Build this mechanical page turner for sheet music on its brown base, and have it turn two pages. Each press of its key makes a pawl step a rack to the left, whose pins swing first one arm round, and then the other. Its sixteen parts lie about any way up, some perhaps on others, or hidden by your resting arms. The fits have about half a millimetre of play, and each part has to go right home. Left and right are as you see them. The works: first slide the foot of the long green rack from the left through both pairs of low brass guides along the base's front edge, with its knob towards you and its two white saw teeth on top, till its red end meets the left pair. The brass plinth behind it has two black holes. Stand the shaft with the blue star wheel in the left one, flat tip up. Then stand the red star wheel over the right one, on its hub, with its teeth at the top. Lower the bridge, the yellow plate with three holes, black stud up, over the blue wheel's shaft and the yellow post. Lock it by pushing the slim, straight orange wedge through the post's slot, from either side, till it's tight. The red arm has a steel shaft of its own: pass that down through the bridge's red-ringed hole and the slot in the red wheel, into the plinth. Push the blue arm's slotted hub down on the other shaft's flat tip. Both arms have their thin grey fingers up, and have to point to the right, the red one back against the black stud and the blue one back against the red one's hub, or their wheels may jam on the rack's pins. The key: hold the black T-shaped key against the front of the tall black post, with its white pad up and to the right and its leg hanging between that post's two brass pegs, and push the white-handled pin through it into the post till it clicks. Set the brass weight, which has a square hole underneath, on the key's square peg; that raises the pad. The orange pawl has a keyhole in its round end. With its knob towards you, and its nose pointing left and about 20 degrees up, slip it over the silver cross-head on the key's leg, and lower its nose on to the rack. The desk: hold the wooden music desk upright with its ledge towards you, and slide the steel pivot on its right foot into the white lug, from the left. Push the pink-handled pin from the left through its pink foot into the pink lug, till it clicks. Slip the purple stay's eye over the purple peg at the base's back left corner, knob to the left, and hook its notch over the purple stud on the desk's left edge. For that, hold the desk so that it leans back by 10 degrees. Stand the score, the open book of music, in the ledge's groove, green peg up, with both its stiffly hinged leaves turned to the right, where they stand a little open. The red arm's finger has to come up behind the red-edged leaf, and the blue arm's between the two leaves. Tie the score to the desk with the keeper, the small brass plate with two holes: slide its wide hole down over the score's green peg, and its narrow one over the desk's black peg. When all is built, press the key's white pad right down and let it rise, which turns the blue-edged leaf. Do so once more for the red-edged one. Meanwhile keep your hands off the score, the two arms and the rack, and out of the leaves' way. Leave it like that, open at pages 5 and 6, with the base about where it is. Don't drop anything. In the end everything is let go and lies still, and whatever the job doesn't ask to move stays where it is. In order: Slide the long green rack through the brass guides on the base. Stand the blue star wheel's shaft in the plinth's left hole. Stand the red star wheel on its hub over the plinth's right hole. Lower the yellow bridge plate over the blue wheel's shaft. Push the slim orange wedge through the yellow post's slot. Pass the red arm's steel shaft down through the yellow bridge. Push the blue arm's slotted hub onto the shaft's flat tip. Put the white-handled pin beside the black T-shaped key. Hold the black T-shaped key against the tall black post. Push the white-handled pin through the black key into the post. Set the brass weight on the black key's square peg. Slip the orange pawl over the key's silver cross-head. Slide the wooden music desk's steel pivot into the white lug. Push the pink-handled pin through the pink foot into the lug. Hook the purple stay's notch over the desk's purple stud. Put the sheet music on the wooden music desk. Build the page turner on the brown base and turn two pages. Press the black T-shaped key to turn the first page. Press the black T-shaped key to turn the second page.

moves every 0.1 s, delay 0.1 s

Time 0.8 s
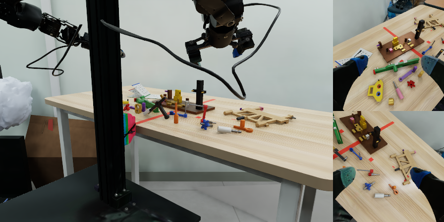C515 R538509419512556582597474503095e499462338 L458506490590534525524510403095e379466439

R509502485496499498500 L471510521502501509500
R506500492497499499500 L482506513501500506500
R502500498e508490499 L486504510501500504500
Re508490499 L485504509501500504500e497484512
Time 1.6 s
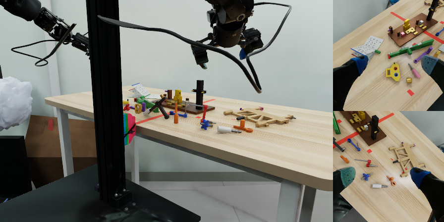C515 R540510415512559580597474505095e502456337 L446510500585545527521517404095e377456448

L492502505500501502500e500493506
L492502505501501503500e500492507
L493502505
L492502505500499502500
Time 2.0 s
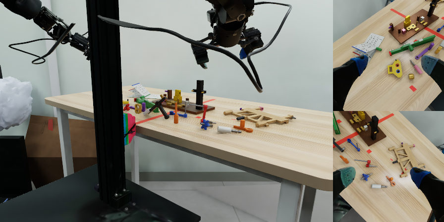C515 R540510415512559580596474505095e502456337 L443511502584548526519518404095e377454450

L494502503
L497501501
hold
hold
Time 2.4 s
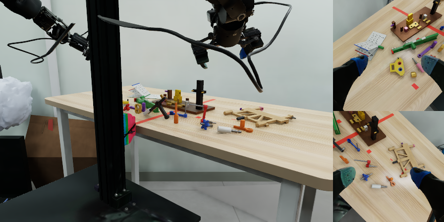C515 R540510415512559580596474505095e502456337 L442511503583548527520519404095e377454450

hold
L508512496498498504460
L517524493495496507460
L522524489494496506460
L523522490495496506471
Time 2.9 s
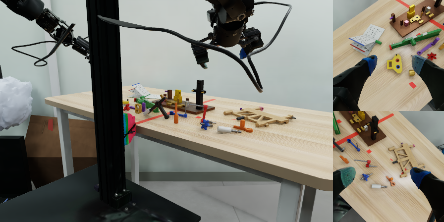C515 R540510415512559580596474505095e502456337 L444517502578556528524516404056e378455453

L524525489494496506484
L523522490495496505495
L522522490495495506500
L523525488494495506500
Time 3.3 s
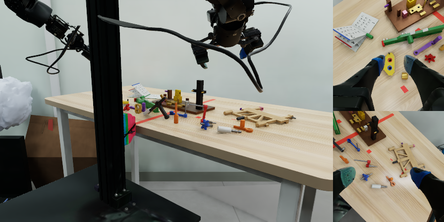C515 R540510415512559580596474505095e502456337 L452529498568567529530511405034e382462456

L522522489494496505500
L522522491494495506500
L523524492494493507500
L522523492494494506500
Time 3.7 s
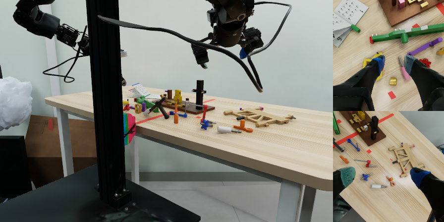C515 R540510415512559580596474505095e502456337 L461540493558576527536505407034e388474455

L520518495496496505500
L517515499497496505500
L515512499497496504500
L512510500497497503500
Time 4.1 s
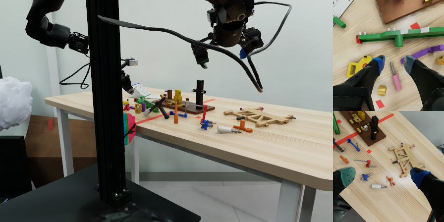C515 R540510415512559580596474505095e502456337 L466546491552582526541503409034e395482455

L509507500498498502500
L508505500499498502500
L508505500498498502500
L508505500498499502500
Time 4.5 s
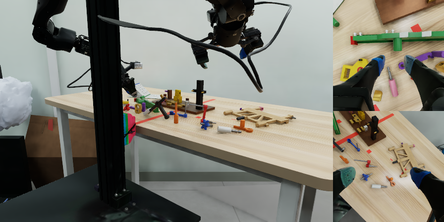C515 R540510415512559580596474505095e502456337 L469549491547585524543502410034e400485455

L507505501498498502500
L507505500498498502500
L507504500499498502500
L505502500
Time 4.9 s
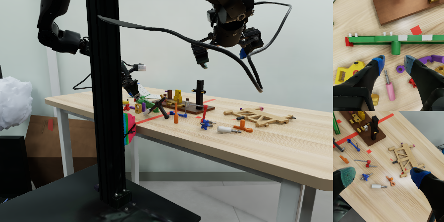C515 R540510415512559580596474505095e502456337 L471551491544586524545501411034e403487455

L503500500
hold
hold
hold
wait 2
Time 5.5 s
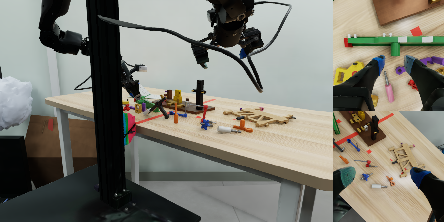C515 R540510415512559580596474505095e502456337 L472551491544587524546501411034e404488455

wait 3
L504505501
L506509501
L507509501499501499500
L504505501
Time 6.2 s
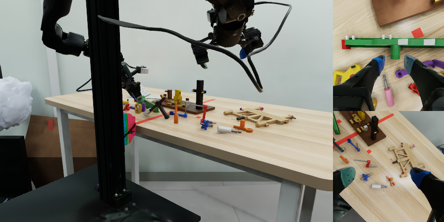C515 R540510415512559580596474505095e502456337 L473554491543587524546501411034e406489455

L503504501
L504505501
L505506501
L505506502
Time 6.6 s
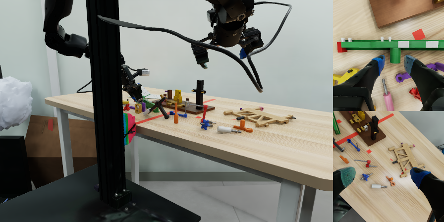C515 R540510415512559580596474505095e502456337 L474556492543587523546501411034e408490456

L504506501
L503503501500500499466
L501501500500500499466
L501499500500500499481
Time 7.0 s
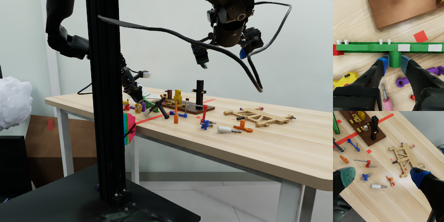C515 R540510415512559580596474505095e502456337 L475558492544587523546500411018e410490456

L501499500500500500483
L501499500500500500483
L501499500500500499483
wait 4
R494504513499497495500 L500496506501496500490
R487508526497495491500 L499491513501493500490
R482507531498493491500 L499490514500492500490
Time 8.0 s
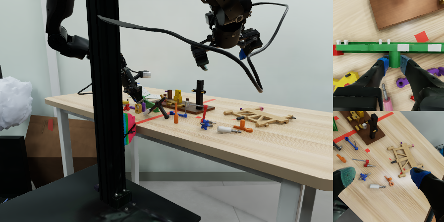C515 R539512419514561578594467508095e504458338 L475557493542587525550501413018e410491456

R483507532498493491500 L501488520501491500490
R484509533497493491500 L501486526501491500490
R484507532498493491500 L502487526501492499490
R484507531498493491500 L502491526501491499490
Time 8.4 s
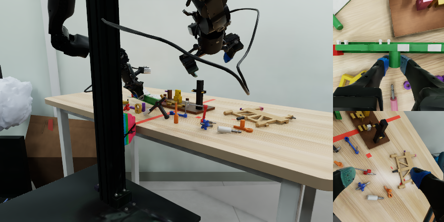C515 R533516431515562577588455519095e511464343 L475552502539587531559502419018e412491458

R483508532497493490500 L502495525500490500490
R484506532498494491500 L503495524500491500490
R483506533499494492500 L504500517500493500490
R483508534498493491500 L505505509500495500490
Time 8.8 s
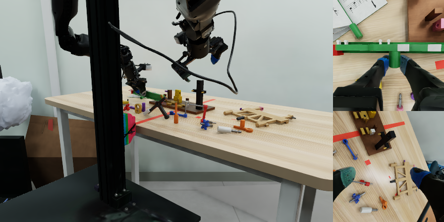C515 R528519441518563575579445528095e513473350 L475551510535587535567503426018e416491460

R484509531498494492500 L506508504500496500490
R484508531498494492500 L504503504
R483510532496493491500 L502500503
R483508532497493492500 L501498503
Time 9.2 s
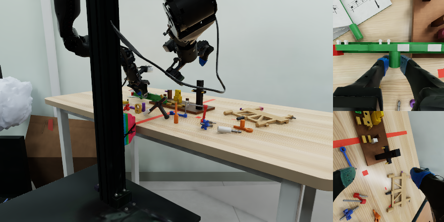C515 R521523455520564574567436538095e511485362 L477554511534587536571502429018e419491460

R484508532497494491500 L502498503
R484510532497494490500 L502498502
R483509531497493492500 L501498502
R490505517498496496500
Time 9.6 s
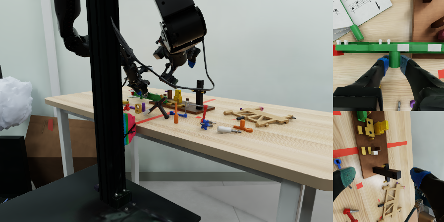C515 R515527467522565573554430546095e509491374 L477554511533587536571502429018e419491460

R493504514499497496500
R492505516498497494500
R490504518498496495500
R491503515499497496500
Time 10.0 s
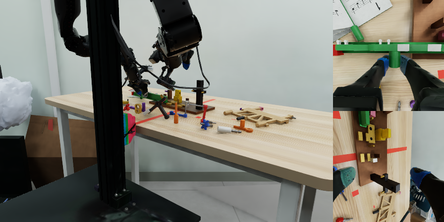C515 R513529472523565572548428549095e508493380 L477553512534587536571502430018e419491460

R494503511499498497500
R494502509499498498500e505499511
R496501508499498498500e506498510
R496501508500498498500
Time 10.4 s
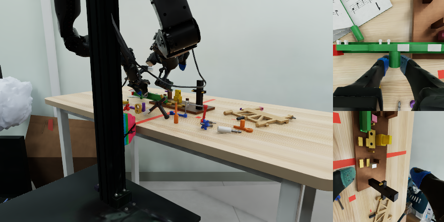C515 R511530476524565572544427552095e508493385 L477553512534587536571502429018e419491460

R496502508499499498500
R494501509499498498500
R496499507
R498500503
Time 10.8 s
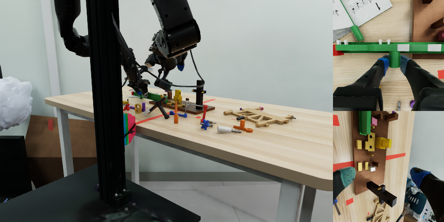C515 R510531478524565572541426553095e509493388 L477553512534587536571502429018e419491460

R498499502
R497499502
R497499502
R497498503
R499499502
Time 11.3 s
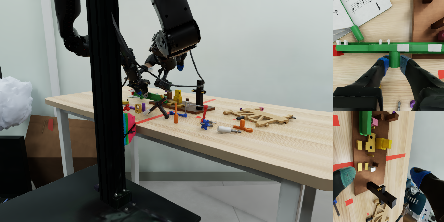C515 R510531478524566572541426554095e509493388 L477553512534587536571502429018e419491460

hold
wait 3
L502502497
L503503495
L503504494
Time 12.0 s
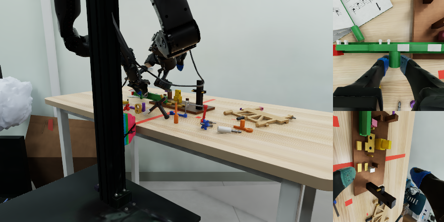C515 R510531479524566572541426554095e509493388 L477553511533587537571503430018e420491460

L503504493
L504504493
L503504494499501500490
L501503495
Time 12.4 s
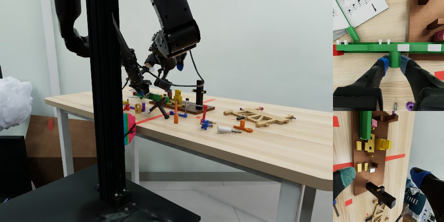C515 R510531479524566572541426554095e509493388 L479554510534586537571503430018e420492460

L499502497
L499502498
L499502498
L499502498
L500501498
L500501499
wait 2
L501501497499500500490
L502501494
L502501494
L501502494
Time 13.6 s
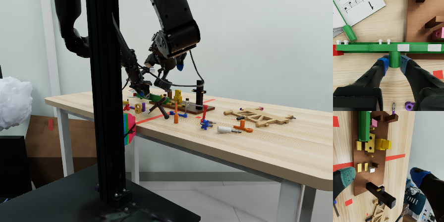C515 R510531479524566572541426554095e509493388 L480554509534587536571502429018e421492459

L502501498
L503500500
L503500500
L503500501
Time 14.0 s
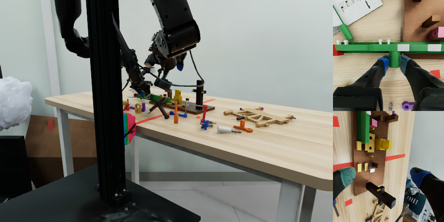C515 R510531479524566572541426554095e509493388 L480555508534587536571501429018e421492459

L500500501
L497499499
L499499498
L501500499
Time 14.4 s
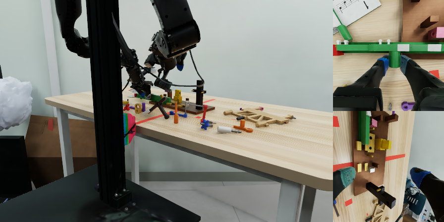C515 R510531479524566572541426554095e509493388 L481555508534587536570501429018e421492459

L503500497
L504501495
L504501494
L504500494
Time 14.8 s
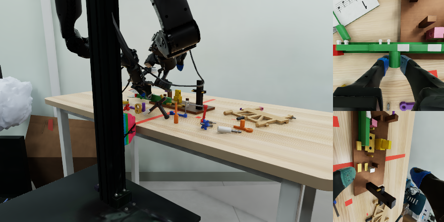C515 R510531479524566572541426554095e509493388 L482555507534587536571501429018e422493458

L504500494
L504500494
L504501494
L504500494
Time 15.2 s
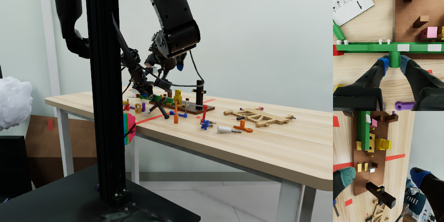C515 R510531479524566572541426554095e509493388 L483555505534587536571502429018e423493458

L504500495
L504501494
L505501494
L503500495
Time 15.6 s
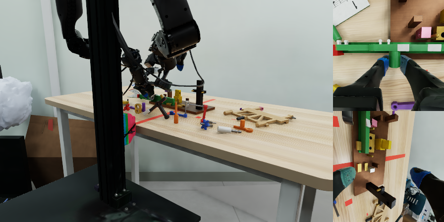C515 R510531479524566572541426554095e509493388 L485555503534587536571501429018e423493457

L501500497
hold
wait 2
L500500499499500501514
L500501499499500500508
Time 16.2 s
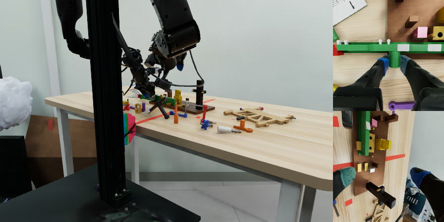C515 R510531479524566572541426554095e509493388 L485555503534587536571502429019e424494457

L500500500500500500505
hold
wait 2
R506493488 L500496500
R512485476 L500491500
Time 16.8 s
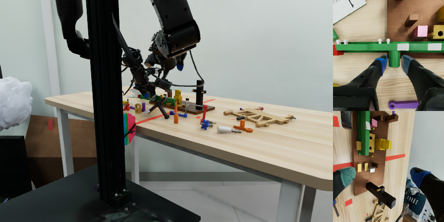C515 R510530478524565572540426554095e509493387 L486555502534587535571501429026e424494457

R515485472 L499490500
R513487476 L497486500
R511487479 L497481500
R508493486 L490484511502504499475
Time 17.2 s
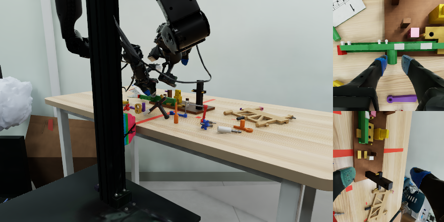C515 R515524470524565572540426554095e513491379 L486550501534587535570501429026e422493457

R503498494e510494496 L481491522503507498475
R500501498e509495500 L471499527503507499489
R502500499 L469503526502506499500
L474505520501504500500
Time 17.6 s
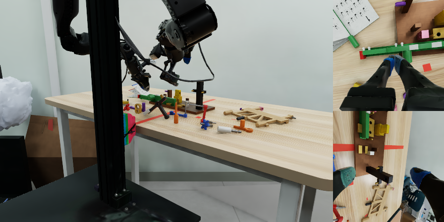C515 R516523467524565572540426554095e516489377 L478546510541585534561502421000e415490461

R502500499 L474506520501503500500
L474506522502505498500
L472506524502504499500
L479507522501503500500
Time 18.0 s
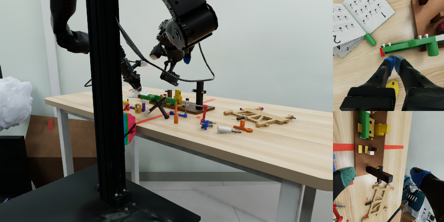C515 R516523467524566572540426554095e516488377 L470548517544584533556503417000e412488463

Re507496501 L488507519501503499500
Re507496501 L492505518502503499500
L491506514502502500500
L494504511
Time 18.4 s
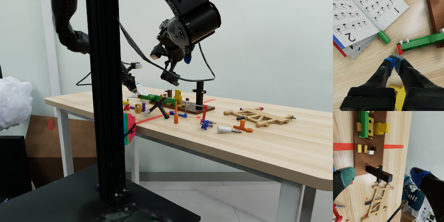C515 R516523467524566572540426554095e517488377 L466551523547582532552503415000e412486466

L497504509501502500500
L501504507501503499500
L502504506501502499500
L503505505501503499500
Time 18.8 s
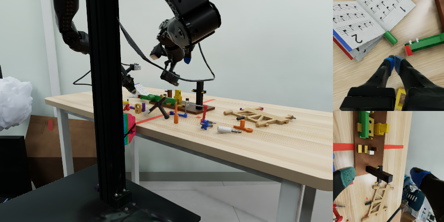C515 R516523467524566572540426554095e517488377 L464553526549581532549504413000e415485469

L503504507
L501503506500501500500
L501501503
hold
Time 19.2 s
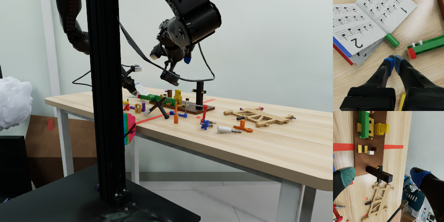C515 R516523467524566572540426554095e518487377 L465554528550581531547505412000e418485470

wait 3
L502499498
L503499495501499500500
L503499495
L501501493
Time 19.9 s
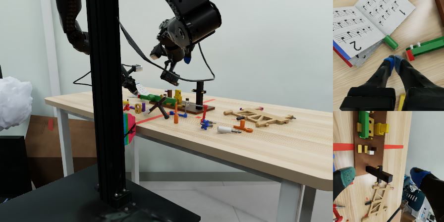C515 R516523467524566572540426554095e518487377 L466554527550581532547506412000e418485470

L503500495
L504500494
L503500494499499499500
L504501493
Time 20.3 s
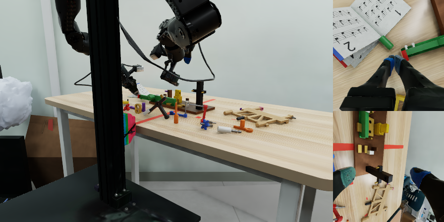C515 R516523467524566572540426554095e518487377 L468554525550581532547506412000e417486469

L504501494
L505501493
L505501493
L505501492
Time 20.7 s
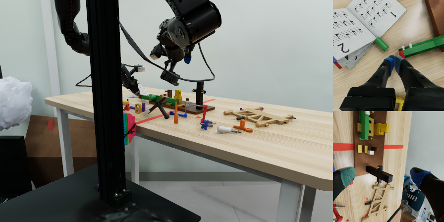C515 R516523467524566572540426554095e518487377 L470554523550580532547506412000e417486468

L505501492
L504501493
L504501493
L504501493
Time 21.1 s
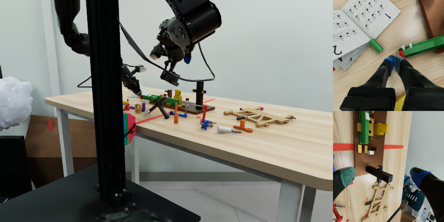C515 R516523467524566572540426554095e518487377 L471554522550580532547506412000e417487467

L505501492
L505501493
L505501492
L505501492
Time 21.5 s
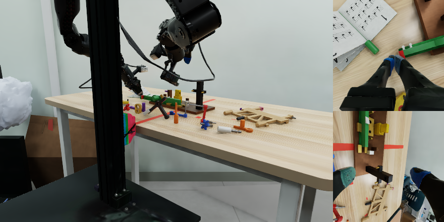C515 R516523467524566572540426554095e518487377 L473554520550580532547506412000e417488466

L504501493
L504501493
L504501493
L505502492
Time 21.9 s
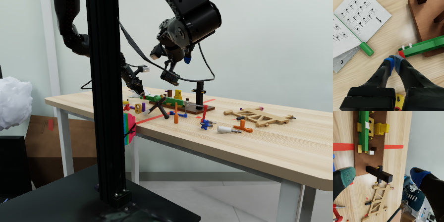C515 R516523467524566572540426554095e518487377 L476554518551580532548505412000e417489465

L505502492
L505501492
L504501492
L503501493
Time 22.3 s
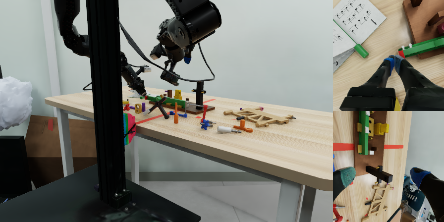C515 R516523467524566572540426554095e518487377 L478554516551580532548505412000e418489464

L503502493
L504502493
L505502492
L505501491
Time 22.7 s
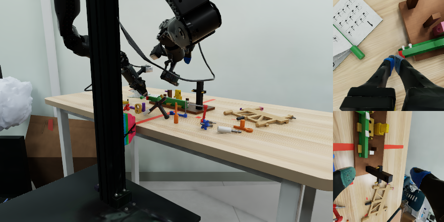C515 R516523467524566572540426554095e518487377 L480554514551580532548505413000e418490463

L504502491
L504502491
L503502492
L504502493
